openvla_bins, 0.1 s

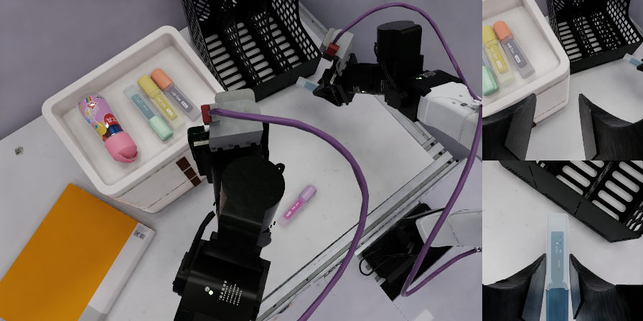R 178 -170 712, -73 -22 65, 45 -87 21, 24. L -22 -46 476, -15 -82 55, 99 -15 5, 48. Camera 753, -1 -27 -96

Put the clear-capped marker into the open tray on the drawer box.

122 128 119 127 128 130 0 133 132 132 127 129 134 150
